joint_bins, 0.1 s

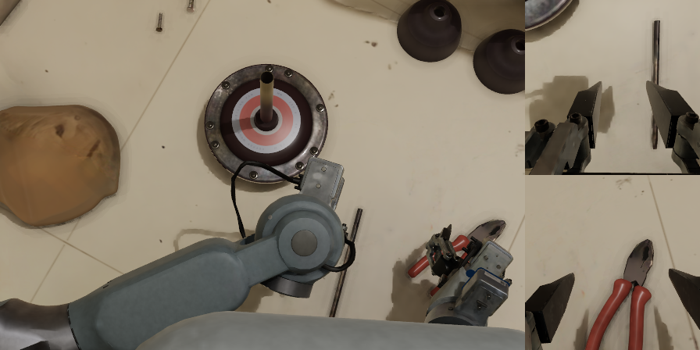R joints -101 79 18 104 33 -7 38, 271 -277 84, 62 -31 -73, -48 -87 -4, 81. L joints 53 -72 31 -104 -91 41 -78, 272 -40 123, 19 -12 -97, -25 -97 7, 37. Camera 100 28 1198, 22 1 -97, 6 -100 0

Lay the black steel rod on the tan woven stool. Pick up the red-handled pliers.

134 128 122 123 134 133 141 202 125 119 127 141 120 131 124 91
